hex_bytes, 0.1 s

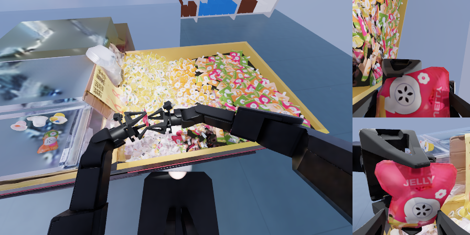R -112 430 223, -99 2 -14, -14 14 98, 54. L -125 411 226, 79 9 60, -2 -98 18, 73. Base. Camera 747, 1 87 50, 100 -1 0

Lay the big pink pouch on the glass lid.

800800800800800800852800800800800800800530800800800
